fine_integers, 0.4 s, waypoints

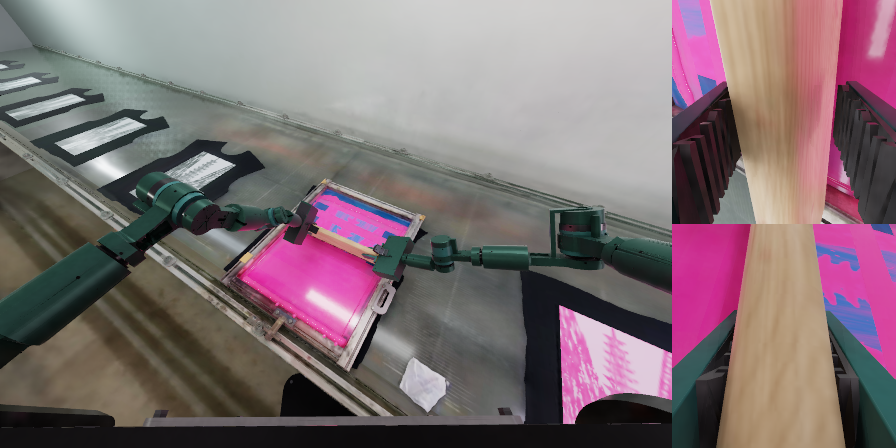R 561 -125 93, 53 65 -55, 84 -49 24, 23. L 676 100 109, 54 -19 -82, -70 44 -56, 37. Base. Camera 60 -3 833, 66 0 -75, -1 -100 0
56108,-12501,9301,-21150,-14104,-13165,2279,67647,9967,10888,-13427,23185,-6336,3742,0,0,0

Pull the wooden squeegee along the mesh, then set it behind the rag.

55977,-12534,9128,-21170,-14067,-13106,1703,67769,9856,11023,-13456,23124,-6398,2081,0,0,2
